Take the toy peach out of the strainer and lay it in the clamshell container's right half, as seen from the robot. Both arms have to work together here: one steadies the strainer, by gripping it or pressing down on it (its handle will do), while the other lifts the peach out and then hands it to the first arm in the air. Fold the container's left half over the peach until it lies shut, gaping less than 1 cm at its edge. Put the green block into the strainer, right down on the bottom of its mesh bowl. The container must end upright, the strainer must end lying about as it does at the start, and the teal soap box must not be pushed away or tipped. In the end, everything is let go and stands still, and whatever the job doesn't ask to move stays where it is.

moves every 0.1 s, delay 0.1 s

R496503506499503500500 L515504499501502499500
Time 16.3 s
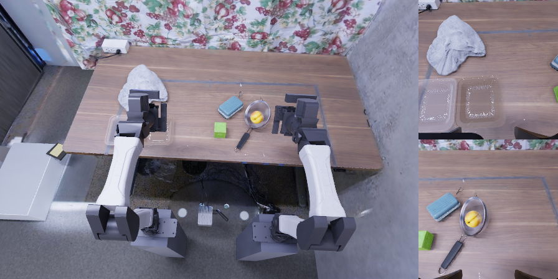C561 R574688376503565576600501496073 L448691377502569573600501495073

R492507513499506499500 L530507499502505498500
R493507514499507499500 L529508499502504498500
R492511517498509499500 L532513497501504497500
R494513518497511498500 L532515497501502497500
R493513521498513498500 L537517497501503497500
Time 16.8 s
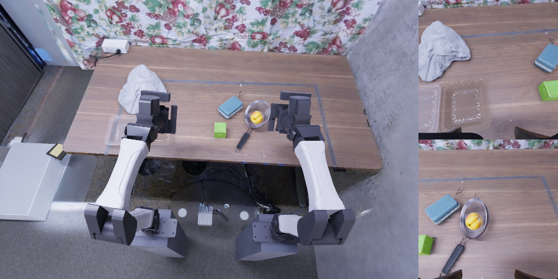C561 R571690380507566575600499492073 L459692377510566574599500487073

R495510517499510499500 L529514497500502498500
R496511516499511499500 L527513499501501497500
R496510517498512498500 L530513499502501497500
R491511521498513498500 L536518499501502497500
R493511516498510498500 L529516498500502498500
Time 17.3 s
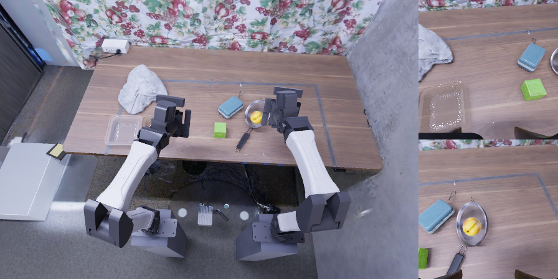C561 R568693387515567573598497482073 L473695376518564575598497479073

R495514514498511498500 L528516500500501498500
R496513514498512498500 L531519501500502498500
R492514519497513498500 L537524500500503498500
R494513513497510498500 L529523499
R495516511496511498500 L528521500499501498500
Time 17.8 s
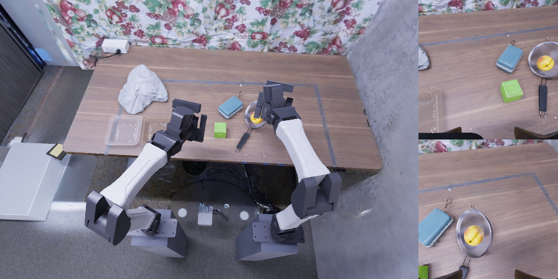C561 R564696395524566571596496472073 L488697374527560575595495471073

R496518509495512497500 L531520501500501498500
R493518514495513497500 L538522501501503498500
R494518509495510497500 L530522499
R495520507494510497500 L529522500499502499500
R496519507494511497500 L531520501500502499500
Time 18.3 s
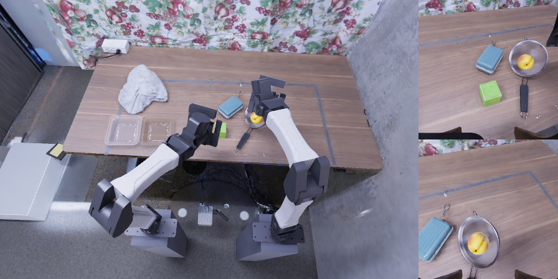C561 R561699401531567567592495462073 L502701373534557575593492463073

R493519512494512496500 L538522500501503498500
R495519507494510497500 L530519499
R496522504493510496500 L529519500500502498500
R497523504493511496500 L530520502501502498500
R495522509494512496500 L537524503501504498500
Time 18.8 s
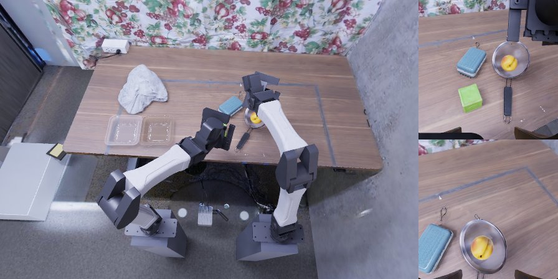C561 R558701407539568562588493453073 L514705372540554574590491458073

R496521504494509496500 L530521501500503499500
R498524501493510496500 L530521503501504498500
R500525500493511495500 L532520507502504497500
R498526504494512495500 L538524509503505496500
R499525500494509496500 L531520505502504497500
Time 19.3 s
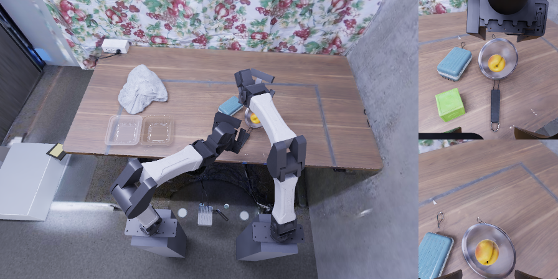C561 R555705413546568557582492444073 L526712373546553572587490452073

R501528496493509495500 L530520507502505497500
R503529496493510495500 L532519510503506496500
R503528500494511495500 L535524513503507496500
R502527498494509496500 L529524508502507497500
R503527494493508496500 L525521505502507498500
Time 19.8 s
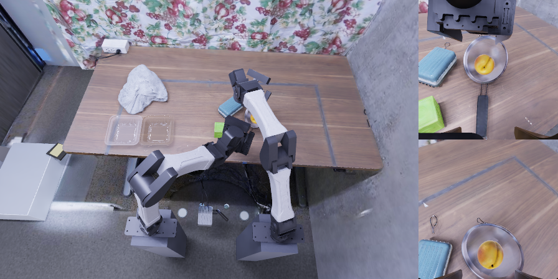C561 R555711416552569550576489435073 L537721376551550570584488447073

R504525492494507496500 L522516506503506497500
R504522494495507496500 L522515506503506497500
R504522494495506495500 L519517505502505499500
R503521495495505496500 L516516503501505499500
R503519495495504496500 L514513502501505500500
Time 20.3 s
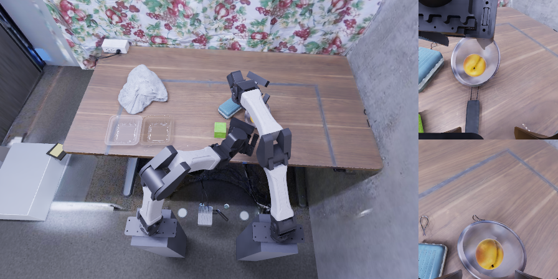C561 R555716416556570544571487430073 L544727378556546569581487443073

R503518495495503496500 L512512501500504500500
R503517495496503496500 L511513501500504500500
R503517495496503496500 L511515500500504500500
R503518495495504496500 L510517500500504501500
R503518495495503496500 L508516499499504502500
